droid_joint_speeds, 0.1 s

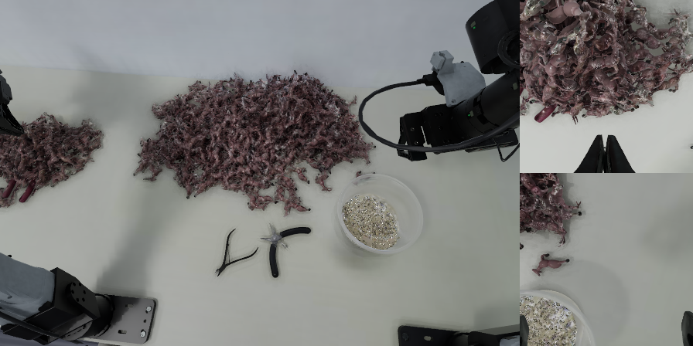R joints 13 89 75 -64 0 0, 309 -239 138, 20 4 -98, 23 -97 1, 98. L joints 33 110 97 -78 0 -1, 301 502 125, -2 -1 -100, 55 -83 0, 4. Camera 60 -1 548, 40 8 -91, 9 -99 -5

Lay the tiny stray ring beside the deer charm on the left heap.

[0.00, 0.00, 0.00, 0.00, 0.00, 0.00, 0.00, 0.02, 0.09, -0.28, 0.41, -0.02, 0.03, 1.00]
